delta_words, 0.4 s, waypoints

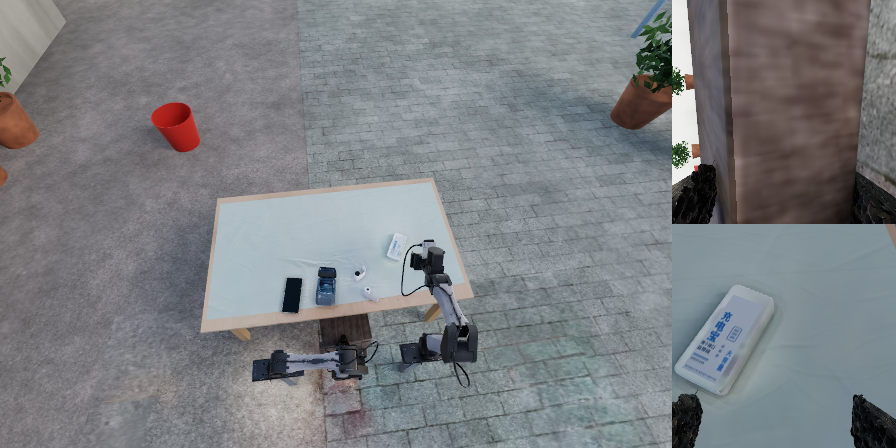R 374 1229 614, -2 62 78, 100 0 2, 75. L 39 1658 337, 7 42 91, 6 91 -42, 62. Camera 1910, 0 85 53, 100 0 0

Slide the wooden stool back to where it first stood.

R right 0 tipaway 0 close 1 L right 14 up 3 near 149 tipaway 1 tipleft 2 close 40
